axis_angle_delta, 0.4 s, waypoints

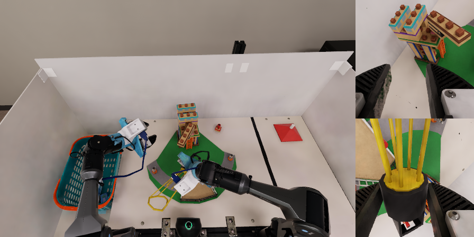R 237 29 180, 45 19 -87, 57 69 45, 54. L 355 190 280, 62 -57 -54, -78 -52 -34, 43. Camera -80 70 905, 63 0 -78, -2 -100 -1

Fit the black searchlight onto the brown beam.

right position: 0.6 4.8 2.9; rotation: 0.34 -0.10 0.94 10.6; gripper: 1.3
left position: 0.0 0.0 0.0; rotation: 0.04 0.85 0.52 0.2; gripper: 4.3
